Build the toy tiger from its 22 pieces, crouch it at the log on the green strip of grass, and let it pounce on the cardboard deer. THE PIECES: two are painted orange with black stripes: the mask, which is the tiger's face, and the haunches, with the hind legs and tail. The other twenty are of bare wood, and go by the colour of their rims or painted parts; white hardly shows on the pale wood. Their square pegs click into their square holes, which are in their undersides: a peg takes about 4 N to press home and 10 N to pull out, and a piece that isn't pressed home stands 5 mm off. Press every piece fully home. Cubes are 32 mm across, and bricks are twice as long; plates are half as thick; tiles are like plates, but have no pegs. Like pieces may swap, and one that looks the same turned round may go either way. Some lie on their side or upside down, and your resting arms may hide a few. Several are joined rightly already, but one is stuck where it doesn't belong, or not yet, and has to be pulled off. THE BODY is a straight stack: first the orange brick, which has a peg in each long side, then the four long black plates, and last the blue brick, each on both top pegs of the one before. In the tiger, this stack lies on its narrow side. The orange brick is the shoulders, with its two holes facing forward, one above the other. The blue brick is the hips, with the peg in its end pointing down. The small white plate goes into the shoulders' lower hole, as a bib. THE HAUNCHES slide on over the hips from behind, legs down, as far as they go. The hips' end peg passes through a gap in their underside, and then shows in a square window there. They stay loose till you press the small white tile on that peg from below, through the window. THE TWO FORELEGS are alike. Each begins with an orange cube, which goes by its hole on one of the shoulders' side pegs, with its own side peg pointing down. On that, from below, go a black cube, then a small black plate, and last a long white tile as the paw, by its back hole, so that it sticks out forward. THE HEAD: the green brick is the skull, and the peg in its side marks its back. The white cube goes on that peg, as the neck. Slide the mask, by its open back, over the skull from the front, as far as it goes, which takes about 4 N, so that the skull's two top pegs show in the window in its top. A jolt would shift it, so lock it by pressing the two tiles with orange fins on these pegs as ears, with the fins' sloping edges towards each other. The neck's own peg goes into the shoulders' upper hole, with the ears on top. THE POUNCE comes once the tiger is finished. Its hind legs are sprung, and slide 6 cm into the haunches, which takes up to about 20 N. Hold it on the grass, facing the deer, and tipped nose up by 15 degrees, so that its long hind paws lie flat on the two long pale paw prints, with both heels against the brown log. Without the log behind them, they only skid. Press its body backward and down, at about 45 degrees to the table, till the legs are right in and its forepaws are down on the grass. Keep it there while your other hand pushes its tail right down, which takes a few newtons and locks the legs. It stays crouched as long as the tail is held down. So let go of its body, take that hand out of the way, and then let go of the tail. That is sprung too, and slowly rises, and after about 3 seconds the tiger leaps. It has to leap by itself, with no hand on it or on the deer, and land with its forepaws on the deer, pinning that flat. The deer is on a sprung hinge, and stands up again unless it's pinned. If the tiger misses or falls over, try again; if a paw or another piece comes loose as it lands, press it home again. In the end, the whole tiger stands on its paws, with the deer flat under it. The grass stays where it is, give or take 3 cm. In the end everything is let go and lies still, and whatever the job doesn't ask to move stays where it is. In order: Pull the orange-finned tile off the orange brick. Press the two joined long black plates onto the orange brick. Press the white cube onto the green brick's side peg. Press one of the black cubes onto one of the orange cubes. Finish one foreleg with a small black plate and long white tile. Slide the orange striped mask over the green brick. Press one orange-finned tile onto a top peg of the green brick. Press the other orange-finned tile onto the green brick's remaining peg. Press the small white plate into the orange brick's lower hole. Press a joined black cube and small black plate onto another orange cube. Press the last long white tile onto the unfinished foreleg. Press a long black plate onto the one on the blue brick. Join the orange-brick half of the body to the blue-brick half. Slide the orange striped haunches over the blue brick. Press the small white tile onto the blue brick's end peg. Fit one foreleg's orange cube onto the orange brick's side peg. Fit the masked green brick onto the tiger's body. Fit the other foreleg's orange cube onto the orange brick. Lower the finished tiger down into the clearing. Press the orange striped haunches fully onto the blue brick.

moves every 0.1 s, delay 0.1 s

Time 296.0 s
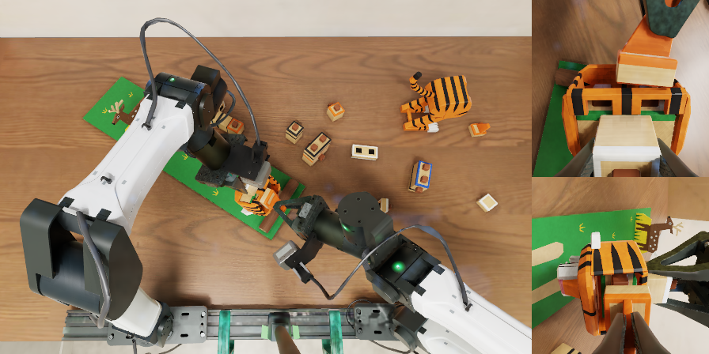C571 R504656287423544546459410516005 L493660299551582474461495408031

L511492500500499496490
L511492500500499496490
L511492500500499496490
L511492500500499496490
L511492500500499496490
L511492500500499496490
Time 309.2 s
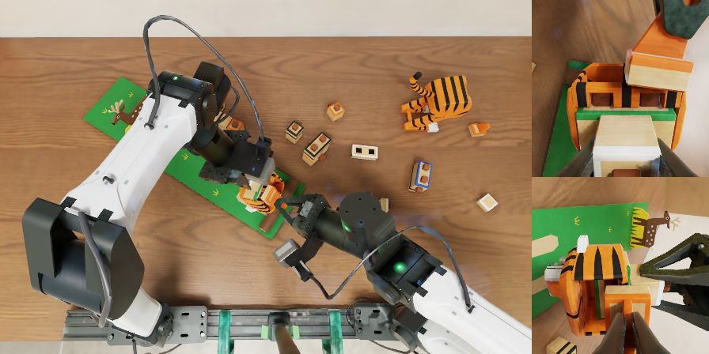C571 R504655288424543548459410515005 L494660302551583477462497407031

L508487495501501496490
L508487495501501496490
L508487495501501496490
L508487495501501496490
L508487495501501496490
L508488495501501496490
L508488496501500496490
R501502500 L508489496501500496490
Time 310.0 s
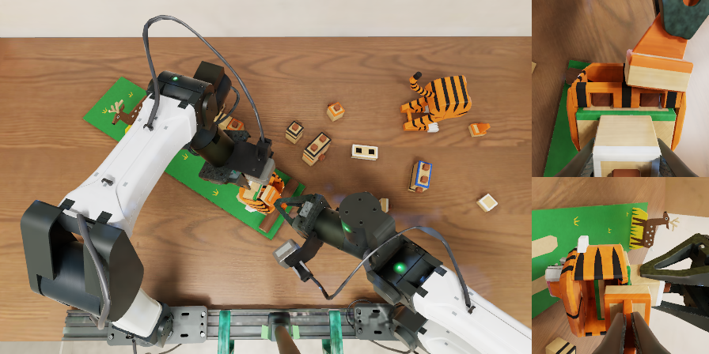C571 R504654288424543548459410515005 L494660301550584477462498408031

R501503500 L508490497500500496490
R501503500 L508491497499500495490
R501503500 L508491497499500495490
R501503500 L508491497499500495490
R499502498499498500495 L506492498502500496490
R497500495498497501495 L504494500504500496490
R498504494498497500495 L504489501504500496490
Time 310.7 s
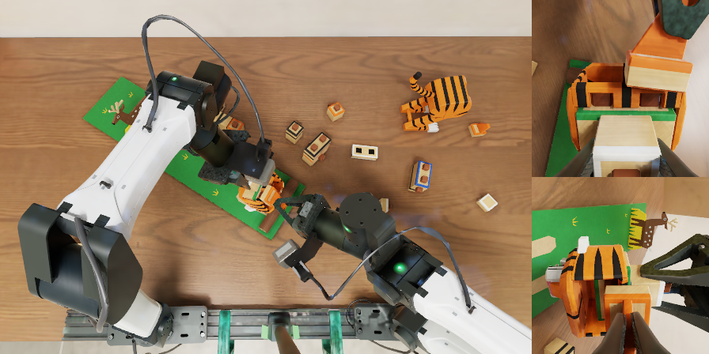C571 R504654288423542548459410514005 L494659301550584479462500408031

R499508493497496499495 L504485501502500495490
R500515491495496498495 L505482504503499494490
R501521490493496496495 L506477506504499493490
R502521491494497496495 L506477507504499493490
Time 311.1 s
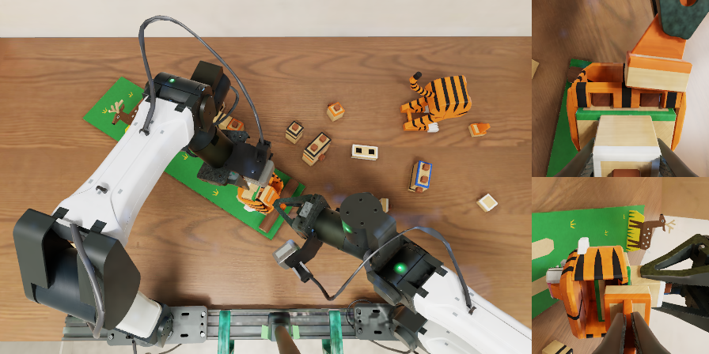C571 R504654288422542547460409514005 L493658301549585479462500408031

R502520491494497496495 L507478507505499492490
R499523485492494496495 L509475511506498491490
R497527478490491496495 L511472515507497490490
R497526479490491496495 L512471515509499491490
